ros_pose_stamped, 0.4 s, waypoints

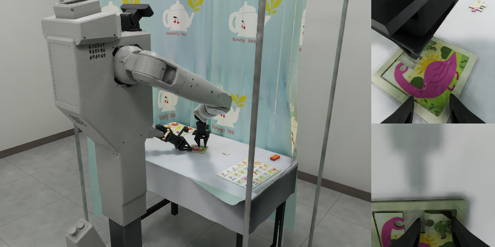R 630 -1 15, 9 -1 -100, 35 -94 4, 34. L 551 36 17, 66 -49 -56, -61 -79 -2, 39. Base. Head 0 51. Camera -947 -1205 883, 72 61 -34, 65 -76 0
right_pose: {position: {x: 0.6298, y: -0.0009, z: 0.0154}, orientation: {x: 0.983, y: 0.180, z: 0.042, w: 0.012}}
right_gripper: {position: 0.0336}
left_pose: {position: {x: 0.5506, y: 0.0358, z: 0.0167}, orientation: {x: 0.836, y: -0.288, z: 0.444, w: 0.143}}
left_gripper: {position: 0.0389}
base: {forward: 0.0000, left: 0.0000, turn_left: 0.000}
head: {pan: 0.000, tilt: 0.896}

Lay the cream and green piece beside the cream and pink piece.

right_pose: {position: {x: 0.6129, y: -0.0109, z: -0.0046}, orientation: {x: 0.983, y: 0.185, z: 0.020, w: -0.005}}
right_gripper: {position: 0.0324}
left_pose: {position: {x: 0.5437, y: 0.0399, z: 0.0060}, orientation: {x: 0.844, y: -0.290, z: 0.430, w: 0.139}}
left_gripper: {position: 0.0395}
